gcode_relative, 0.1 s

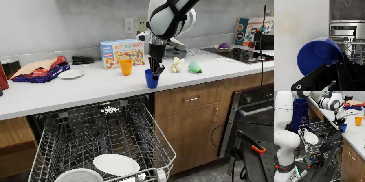R 586 -238 64, 9 -10 -99, -64 76 -13, 4. Camera 374 458 362, 36 -82 -45, -92 -39 -4

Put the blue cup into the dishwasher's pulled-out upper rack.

G91 G1 X0.0 Y0.0 Z0.0 A0.0 B0.0 C0.0 S0.1
